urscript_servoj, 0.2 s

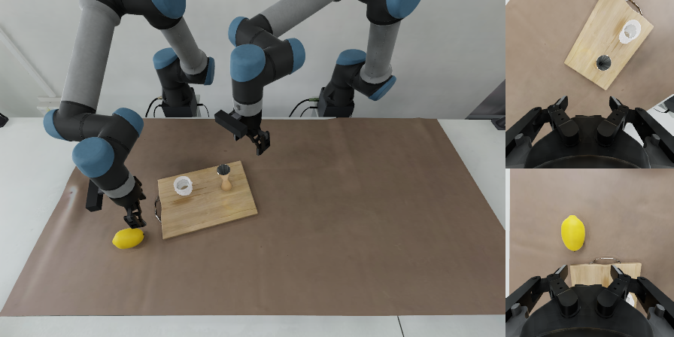R joints -189 -61 88 -118 -90 67, 668 -381 111, 1 0 -100, -97 -23 0, 85. L joints -234 -65 77 -102 -90 -12, 500 -51 222, 0 0 -100, -66 -75 0, 85. Camera 981 -48 804, -56 2 -83, 1 100 1
servoj([-3.3027, -1.0688, 1.5446, -2.0530, -1.5726, 1.1712]) # right
rq_move(1) # right
servoj([-4.0775, -1.1317, 1.3387, -1.7740, -1.5700, -0.2172]) # left
rq_move(1) # left

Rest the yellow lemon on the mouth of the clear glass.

servoj([-3.3668, -0.9468, 1.3787, -2.0023, -1.5726, 1.1073]) # right
rq_move(0) # right
rq_move(0) # left
